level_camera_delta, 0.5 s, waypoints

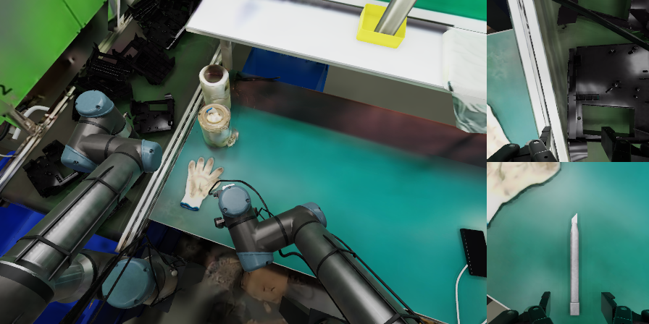R -22 856 138, 0 100 0, 97 0 26, 61. L -367 790 361, 0 100 0, -86 0 52, 62. Camera 915, 0 92 39, 100 0 0

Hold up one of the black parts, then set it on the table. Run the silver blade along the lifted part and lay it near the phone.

R502545499500499500493 L498568500500500500496
